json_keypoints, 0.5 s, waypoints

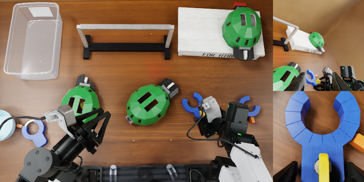R 209 -230 15, 50 26 -83, 46 -89 -1, 59. L 160 116 303, 74 -67 -7, -46 -58 67, 33. Camera 30 32 894, 31 -1 -95, -2 -100 0
{"right": {"points": [149.5, -261.1, 114.2, 191.2, -194.7, 15.2, 227.1, -264.5, 14.7]}, "left": {"points": [71.0, 197.0, 311.5, 147.5, 101.3, 320.3, 171.6, 131.7, 284.9]}}

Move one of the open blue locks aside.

{"right": {"points": [151.0, -261.6, 116.0, 193.7, -195.7, 17.0, 229.1, -266.1, 16.8]}, "left": {"points": [70.9, 197.2, 311.5, 147.1, 101.2, 320.9, 171.6, 132.0, 284.9]}}
